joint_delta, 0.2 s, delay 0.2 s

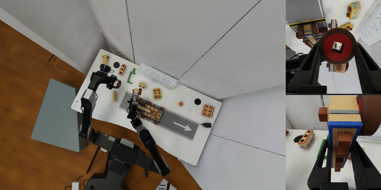R joints 55 146 -85 -67 -40 5, 437 107 170, 96 27 -4, 26 -95 -17, 31. L joints 4 134 -131 73 -36 -85, 449 258 185, 14 -58 -80, 98 -2 18, 51. Camera 330 -4 1430, 10 4 -99, 41 -91 0

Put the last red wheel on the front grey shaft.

R500500500500500500469 L454412667347422290459
